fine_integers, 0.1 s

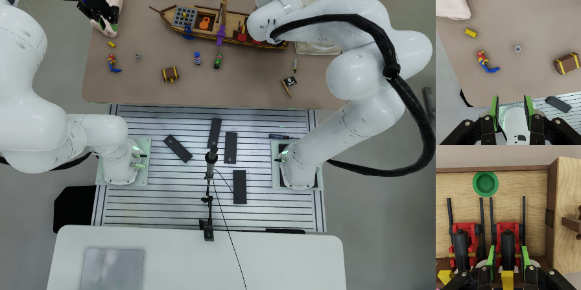R 512 -193 83, 20 -2 -98, -16 -99 -1, 36. L 388 380 252, 0 0 -100, -17 -99 0, 38. Camera -240 -26 1003, 25 0 -97, 3 -100 1
51189,-19316,8335,31120,-2549,3216,3621,38760,38026,25221,31255,-2666,-31,3843

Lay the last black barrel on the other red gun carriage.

50666,-19321,8123,31100,-2505,3084,5171,38755,38028,25231,31268,-2674,-40,3838
